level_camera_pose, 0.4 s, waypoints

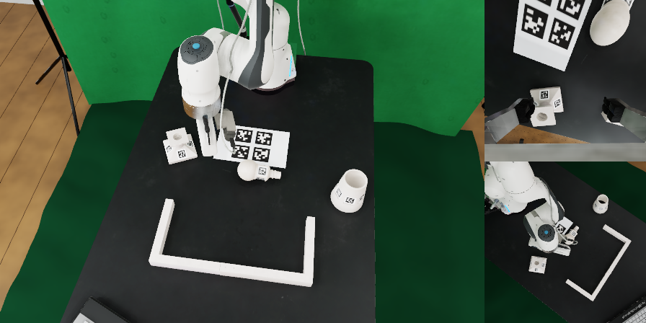R -95 818 641, -1 100 0, 20 0 -98, 79. Camera 941, 0 83 56, 100 0 0
R476705410499600500520500402079

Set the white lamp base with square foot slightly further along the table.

R456706419500600500529500404080
